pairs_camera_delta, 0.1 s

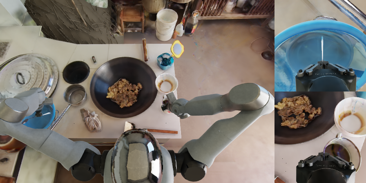R 184 101 1163, -18 5 98, 90 -39 18, 4. L -699 176 1159, -38 50 78, 27 87 -42, 3. Camera 1210, -2 -42 -91

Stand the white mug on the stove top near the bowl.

R: position x=+3 y=+8 z=+21 rotation rx=+0.2 ry=+0.5 rz=-0.1 grip=-4 | L: position x=+0 y=+8 z=+19 rotation rx=+0.1 ry=+0.0 rz=+0.1 grip=-3
